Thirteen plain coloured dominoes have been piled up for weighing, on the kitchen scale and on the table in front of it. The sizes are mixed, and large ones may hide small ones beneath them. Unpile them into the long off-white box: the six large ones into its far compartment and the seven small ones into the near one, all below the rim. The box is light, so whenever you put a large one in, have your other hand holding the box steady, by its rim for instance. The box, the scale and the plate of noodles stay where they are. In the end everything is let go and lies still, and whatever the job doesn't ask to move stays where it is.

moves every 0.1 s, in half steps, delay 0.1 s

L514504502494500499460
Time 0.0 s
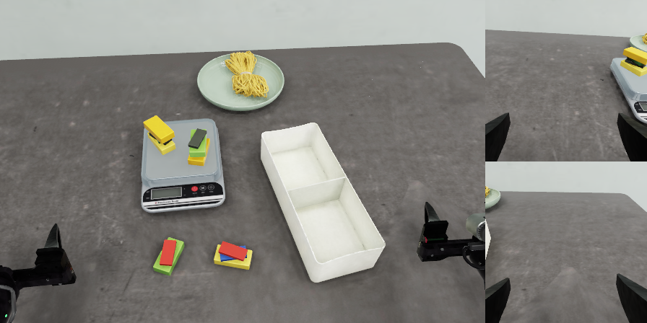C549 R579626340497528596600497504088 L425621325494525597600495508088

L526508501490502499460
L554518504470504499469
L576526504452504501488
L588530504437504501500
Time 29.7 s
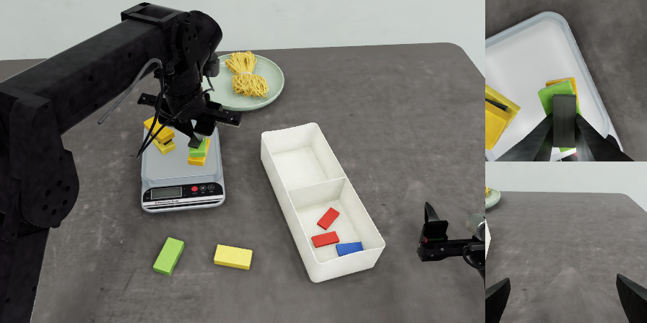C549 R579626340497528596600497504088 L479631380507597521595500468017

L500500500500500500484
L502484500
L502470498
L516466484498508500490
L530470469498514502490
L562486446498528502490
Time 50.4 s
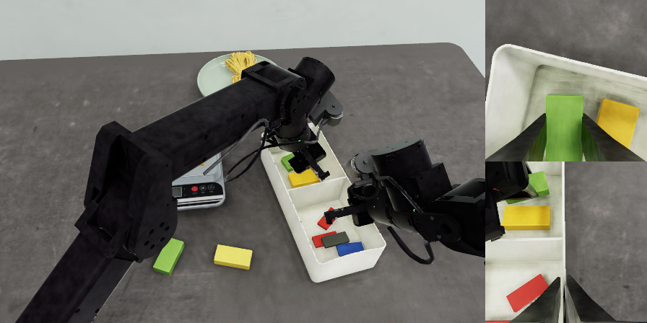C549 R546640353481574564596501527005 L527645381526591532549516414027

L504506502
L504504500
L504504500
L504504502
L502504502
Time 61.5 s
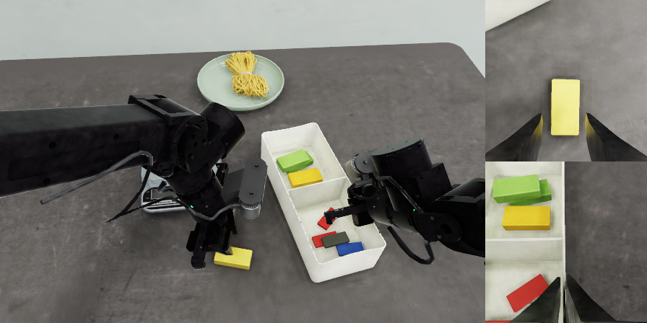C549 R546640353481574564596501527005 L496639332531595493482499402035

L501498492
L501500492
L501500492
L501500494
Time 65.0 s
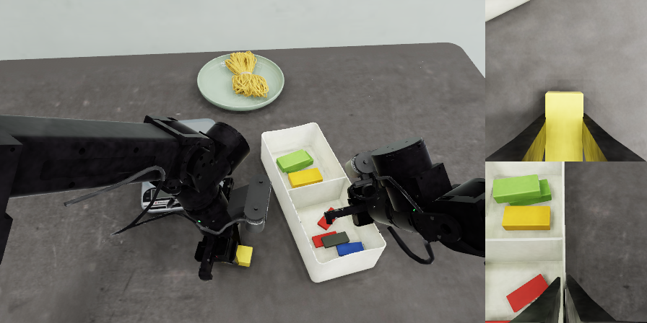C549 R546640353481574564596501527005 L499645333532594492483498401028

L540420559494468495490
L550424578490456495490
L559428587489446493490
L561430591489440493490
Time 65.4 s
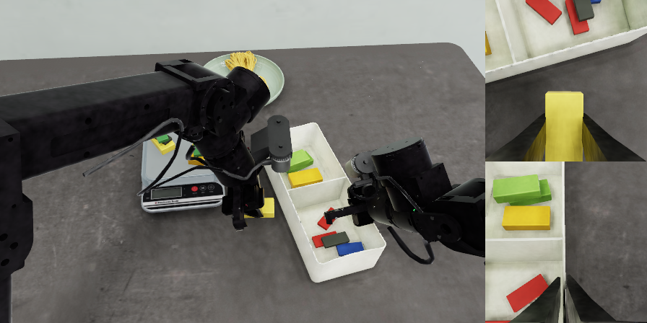C549 R546640353481574564596501527005 L510629348538592500508497400028

L559458583489444493490
L560486575490450495490
L560528563492458497490
L561556553494462497490
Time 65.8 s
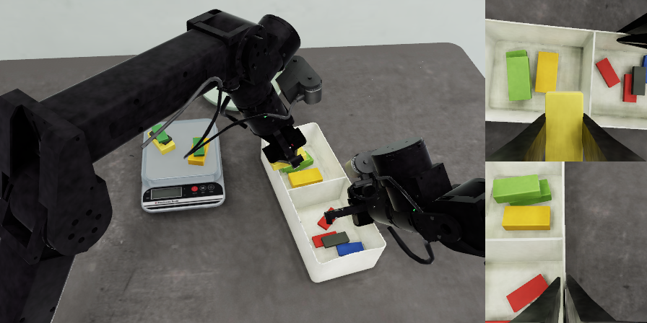C549 R546640353481574564596501527005 L521625365541591510539492408028

L556574536496474498490
L549578527498484498490
L536558522502492498490
L524540517
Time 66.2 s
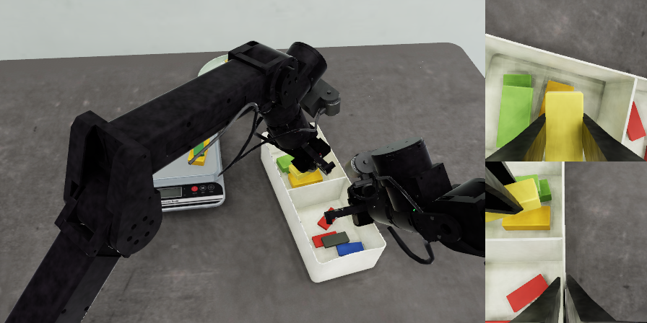C549 R546640353481574564596501527005 L530639369540591511549489414028

L515518512
L509510509
L505504507
L503504506
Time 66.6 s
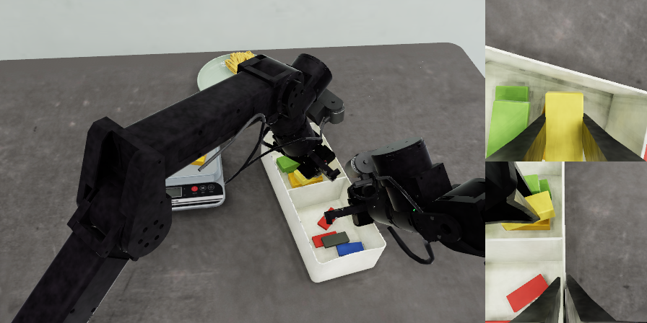C549 R546640353481574564596501527005 L532642370540591513550490414028

L504502504
L504500504
L502500504
L500502504
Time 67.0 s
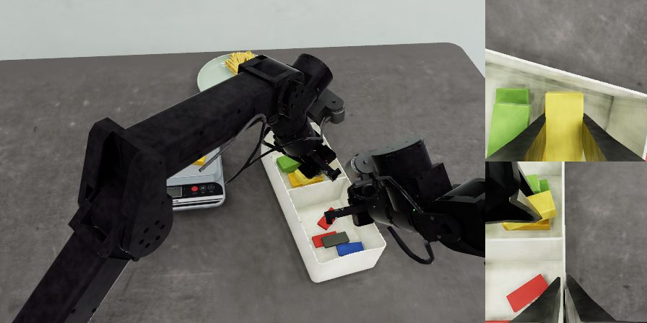C549 R546640353481574564596501527005 L532642371540591513550490414028

hold
hold
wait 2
L502500500500500498514
L502500500500500498508
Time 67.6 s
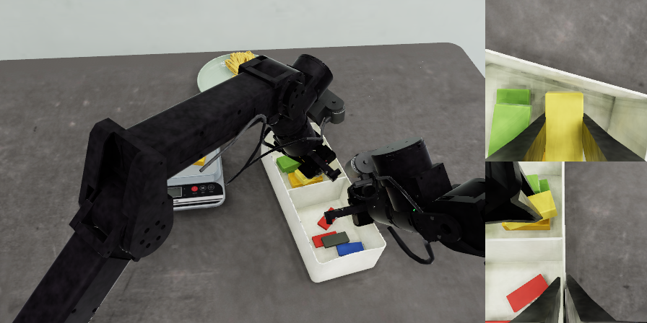C549 R546640353481574564596501527005 L532643371540591513550490414029

L500500498500500500505
hold
hold
hold
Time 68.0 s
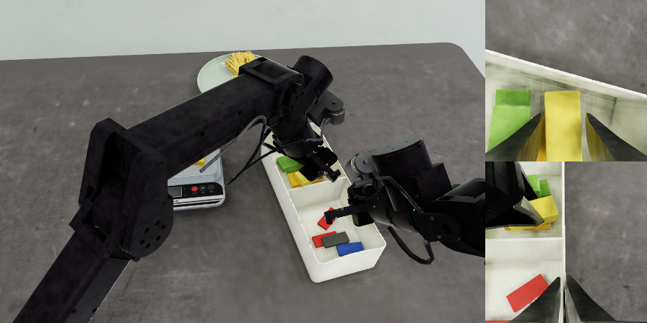C549 R546640353481574564596501527005 L532643371540591513550490414035

L492482497
L487468495
L468448495
L452438493
L417452507498502502500
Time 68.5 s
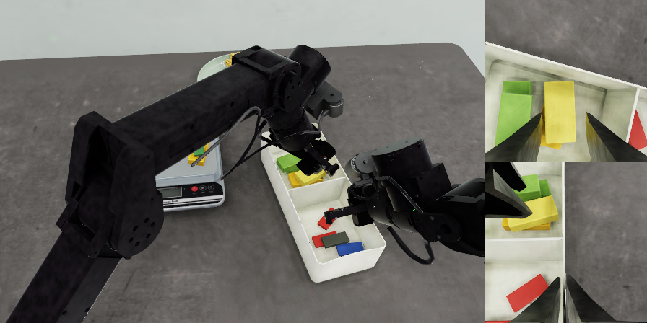C549 R546640353481574564596501527005 L528634369541590514550490414035

L391470518500504504500
L368488528499506508500
L362490531501508510500
L360488529501510510500
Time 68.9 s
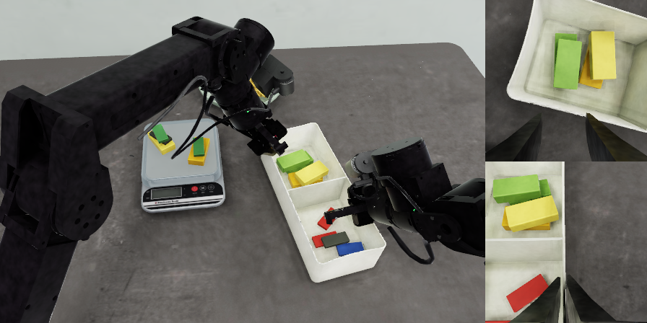C549 R546640353481574564596501527005 L504629375537592513550492414035

L360488529501510510500
L360488527501510508500
L360490525501510508500
L381490519499510506500
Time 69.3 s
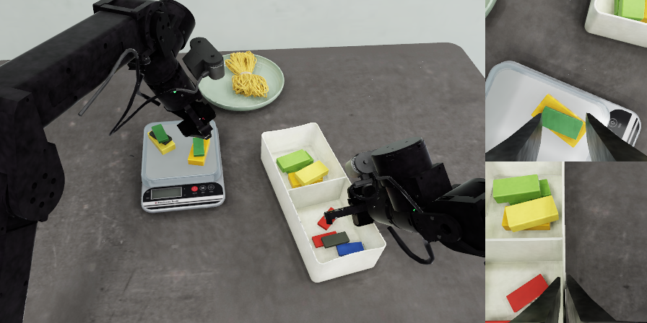C549 R546640353481574564596501527005 L475627383532594514548497413035

L400490515500508504500
L437496507498508502500
L464504500496508502500
L489506495496506500500
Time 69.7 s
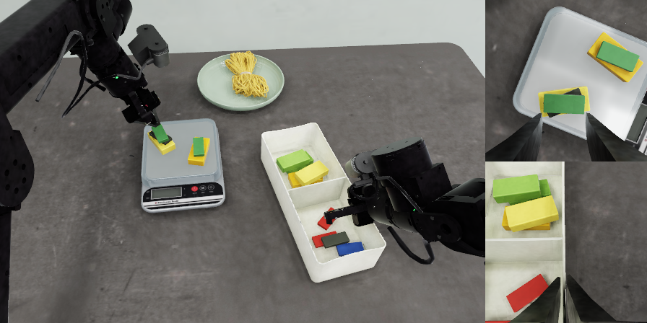C549 R546640353481574564596501527005 L459625386529595515547499412035

L501504494
L505504494
L505504494
L505504494
L505504494
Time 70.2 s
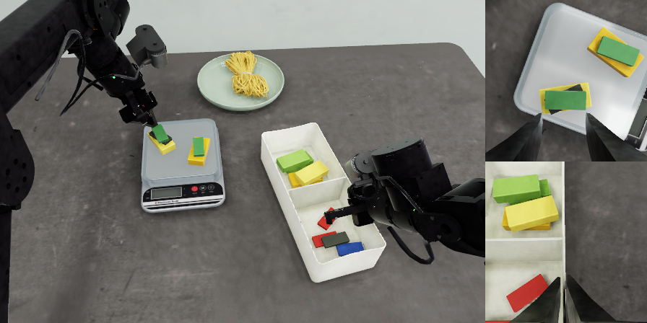C549 R546640353481574564596501527005 L459625386529595514545499411035

L504504496
L502502498
hold
hold
